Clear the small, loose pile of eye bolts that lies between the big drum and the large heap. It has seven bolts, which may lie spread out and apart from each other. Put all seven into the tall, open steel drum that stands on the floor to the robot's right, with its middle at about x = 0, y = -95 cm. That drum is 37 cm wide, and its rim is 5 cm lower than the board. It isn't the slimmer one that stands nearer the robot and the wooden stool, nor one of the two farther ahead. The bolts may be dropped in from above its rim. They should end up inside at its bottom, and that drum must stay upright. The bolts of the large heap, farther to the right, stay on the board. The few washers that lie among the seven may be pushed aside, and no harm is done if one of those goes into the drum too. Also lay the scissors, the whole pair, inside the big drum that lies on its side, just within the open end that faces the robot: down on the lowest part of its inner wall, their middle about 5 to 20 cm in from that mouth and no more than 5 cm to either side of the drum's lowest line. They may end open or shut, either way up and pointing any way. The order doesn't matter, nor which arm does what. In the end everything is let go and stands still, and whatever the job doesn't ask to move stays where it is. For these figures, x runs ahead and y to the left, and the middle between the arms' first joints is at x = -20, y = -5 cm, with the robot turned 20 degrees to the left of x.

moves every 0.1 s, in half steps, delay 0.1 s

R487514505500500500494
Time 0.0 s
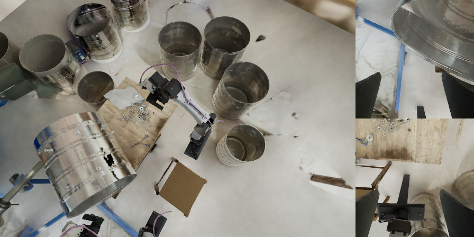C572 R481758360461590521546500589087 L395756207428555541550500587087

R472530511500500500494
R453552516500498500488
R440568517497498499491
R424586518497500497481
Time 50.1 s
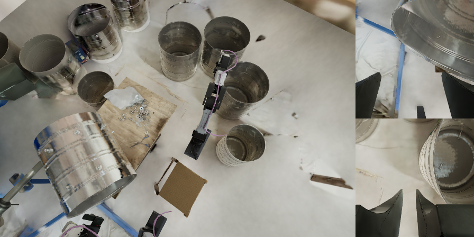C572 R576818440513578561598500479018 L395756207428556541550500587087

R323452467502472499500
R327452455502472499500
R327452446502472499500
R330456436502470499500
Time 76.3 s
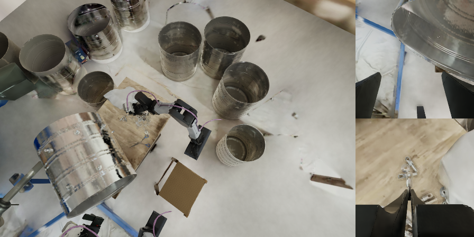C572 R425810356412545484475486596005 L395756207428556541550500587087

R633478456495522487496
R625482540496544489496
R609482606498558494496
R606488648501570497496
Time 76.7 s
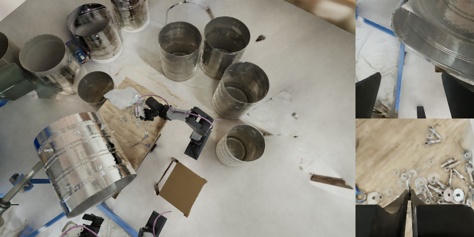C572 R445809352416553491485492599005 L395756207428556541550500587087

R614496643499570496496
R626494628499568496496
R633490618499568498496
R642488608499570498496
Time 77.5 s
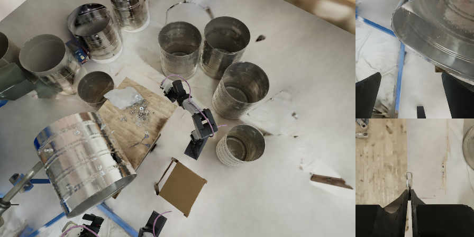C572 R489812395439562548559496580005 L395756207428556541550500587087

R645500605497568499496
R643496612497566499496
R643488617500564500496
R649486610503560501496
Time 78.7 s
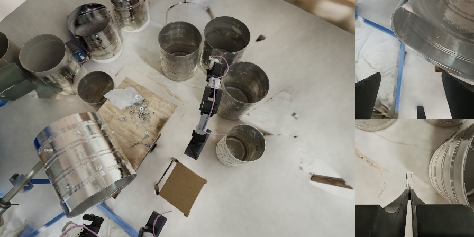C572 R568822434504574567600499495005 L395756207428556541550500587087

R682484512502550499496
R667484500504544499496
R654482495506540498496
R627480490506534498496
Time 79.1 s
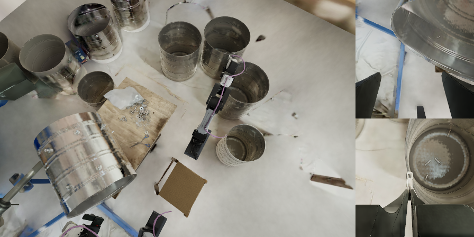C572 R596825434519577561595500470005 L395756207428556541550500587087

R610480492506530498496
R587478492506522498496
R573478496506518498496
R558476495506514498496
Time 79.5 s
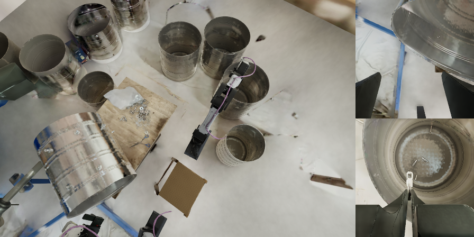C572 R613826431527578557590500456005 L395756207428556541550500587087

R549476499505512496496
R540476500507510495514
R535476502507510495514
R529476502507508495511
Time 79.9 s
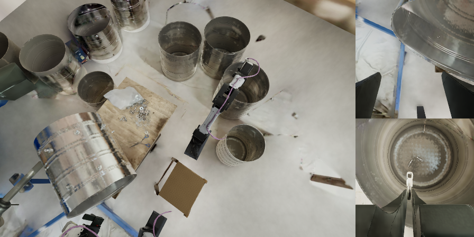C572 R618826430530578555588500452012 L395756207428556541550500587087

R523474504507506495500
R519474504505504496500
R519474504505504496500
R519476506507504495500
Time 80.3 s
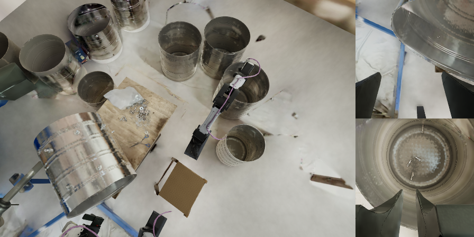C572 R619826430530578554587500451018 L395756207428556541550500587087

R517478504507504495500
R517478504507504495500
R517478504507504495500
R517478504507504495500
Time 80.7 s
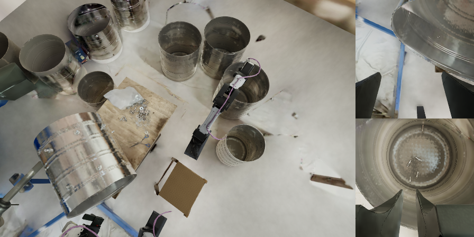C572 R619826430530578554587500451018 L395756207428556541550500587087

R517478504507504495500
R517478504507504495500
R514480503505504496500
R511482502
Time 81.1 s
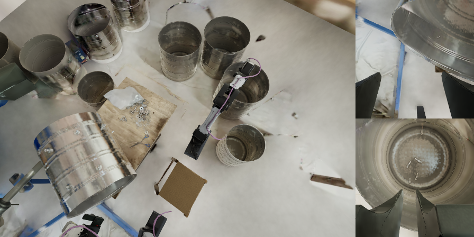C572 R620825430531578555587500450018 L395756207428556541550500587087

R508482503
R506482504
R506482504
R504484505
R504486505
R504484505
R503486503
R503486503
R503486503
R503486503
R503486503
R503486503
R483484511504498499500
R464480518504496499500
R431476526504492499500
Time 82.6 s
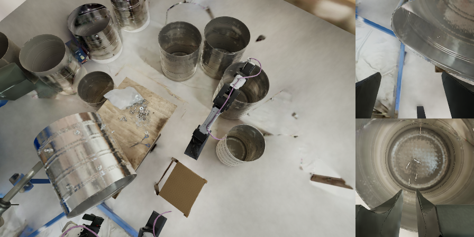C572 R621825430533577555586500449018 L395756207428556541550500587087

R401472531504490499500
R366464536506486498500
R351454536507486497500
R337448526507486497500
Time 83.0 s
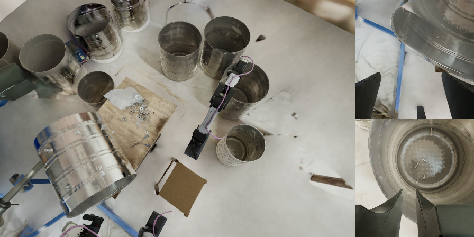C572 R606824436530576557589500454018 L395756207428556541550500587087

R327450519507486497500
R323452508507488497500
R321456498507488497500
R325458483508488499500
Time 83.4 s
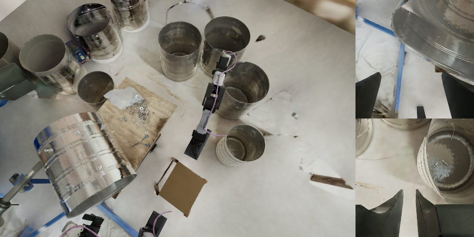C572 R578818441524574563593500464018 L395756207428556541550500587087

R327458474508488499500
R331458460506490500500
R332458453508490499500
R337460442508490499500
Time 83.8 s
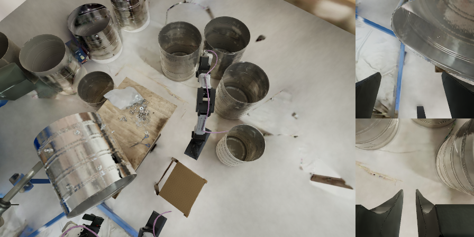C572 R548812439518571568597501474018 L395756207428556541550500587087

R341466432506488500500
R347470424504488500500
R350474420504488500500
R350478416507486502500
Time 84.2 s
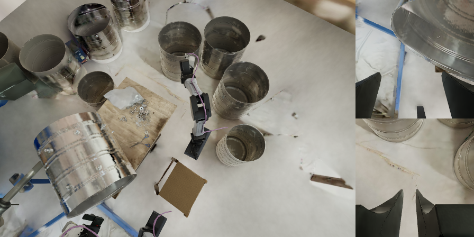C572 R519806430510569572599502485018 L395756207428556541550500587087

R353482413507486502500
R359488406505486502505
R362490403505484502505
R366496401505484502500
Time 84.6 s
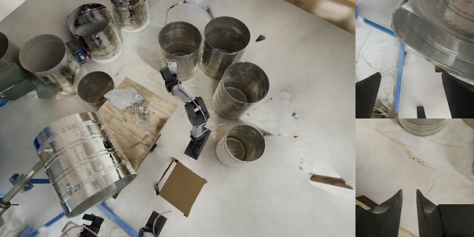C572 R490803418499566575600503499021 L395756207428556541550500587087

R367498399505484502500
R370502400505484502500
R367506403505482502500
R367512405505482502500
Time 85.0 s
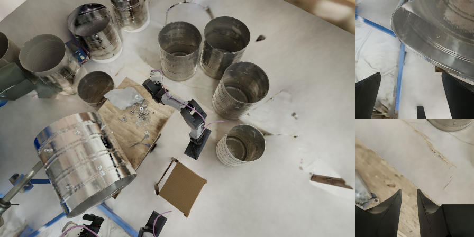C572 R465803401486564575599505513022 L395756207428556541550500587087

R368518401504482500500
R379518396503482501500
R387516395503482503500
R405518403503486503500
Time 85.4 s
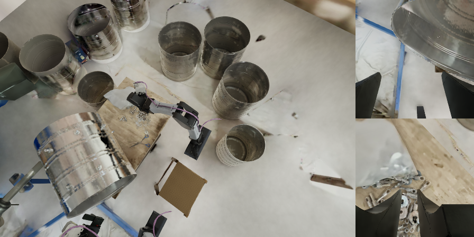C572 R442805383474563573596507528022 L395756207428556541550500587087

R417520412504488500500
R435526426504490500500
R445526435504492499500
R455526449502492499500
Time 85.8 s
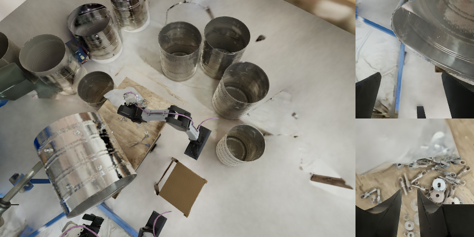C572 R428809369467562571593508537022 L395756207428556541550500587087

R458522456503494501500
R466524462503494501500
R470522466504494499500
R474522471504496499500
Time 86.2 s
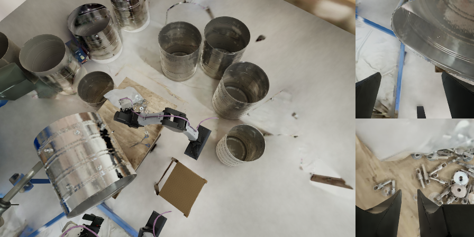C572 R421813362463562570591508541022 L395756207428556541550500587087

R476518475504496499500
R481516479
R484514480
R485514484502496499500
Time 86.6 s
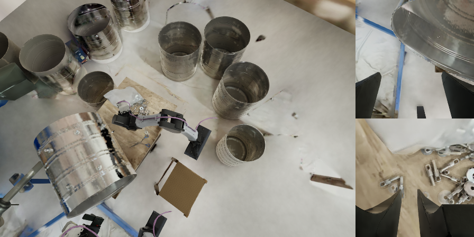C572 R418816359462562569590508543022 L395756207428556541550500587087

R485514484
R490514485
R490514485
R492510484
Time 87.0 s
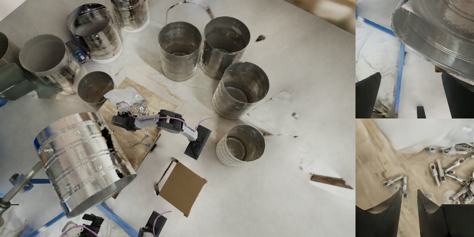C572 R416817359461561569590508543022 L395756207428556541550500587087

R493506488
R496504489
R496504489
R496504489
R496506489
R496506489
R496506489
R496506489
R496504489
R496506489
R496506489
R498506488
R498506488
R498506488
R498506488
R498506488
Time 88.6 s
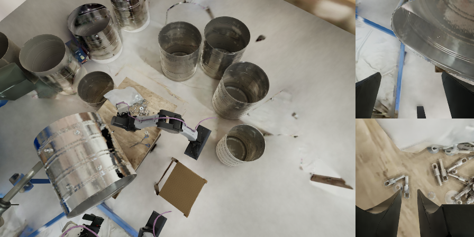C572 R416817358461561569590508543022 L395756207428556541550500587087

R499506492
R499504498
hold
hold
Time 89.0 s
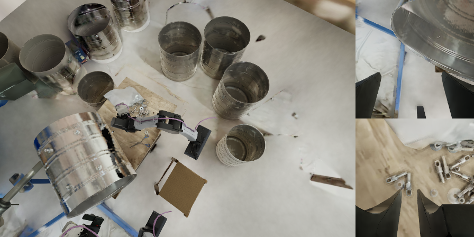C572 R415818357461561569589508544022 L395756207428556541550500587087

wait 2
R500508500
R501514497501500497500
R503516497
R504518494500500494500
R504518494
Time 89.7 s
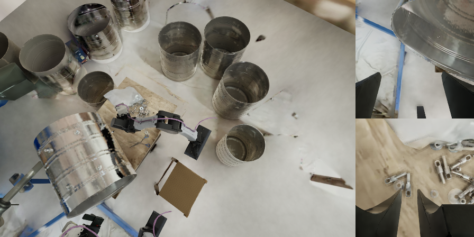C572 R415820357461561569589507544022 L395756207428556541550500587087

R503514497
R503512497499500496500
R503512497
R503510497
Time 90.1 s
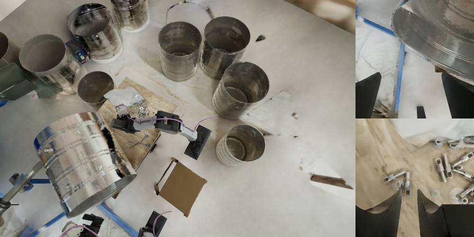C572 R415822356462562569590506544022 L395756207428556541550500587087

R503506497
R503504497
R503504497
R503502497
R503504497
R503504497
R503502497
R503502497
R503502497
R503504497
R503504497
R504502499
R504502499
R504504499
R504504499
R504504499
R504504499
R504504499
R504504499
R504502499
R504502499
R504502499
R504502499
R504502499
R501508497
R501514497499500496500
R501520497
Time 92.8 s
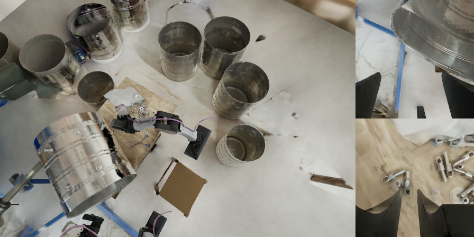C572 R415822356463562569590505544022 L395756207428556541550500587087

R501522497
R497518499499498498500
R497516499
R499518498499498498500
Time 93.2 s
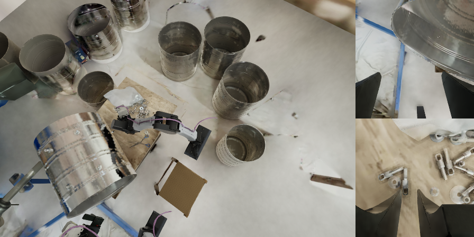C572 R416825356464563569590504544022 L395756207428556541550500587087

R503522497498498494500
R505524496498498494500
R503518497
R501512497
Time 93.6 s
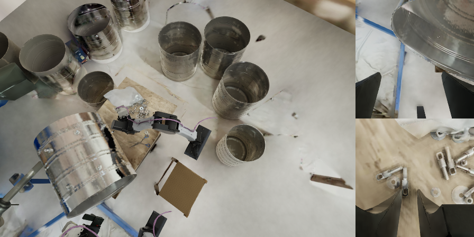C572 R416827356465564568590503544022 L395756207428556541550500587087

R501508497
R501508497
R501508497
R501508497
R501508497
R501508497
R501508497
R501508497
R501508497
R501506497
R502506499
R502506499
R502506499
R502506499
R501506497
R502506499
R502506499
R502506499
R502506499
R502506499
R502506499
R502506499
R500500500
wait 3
R500500500500500500477
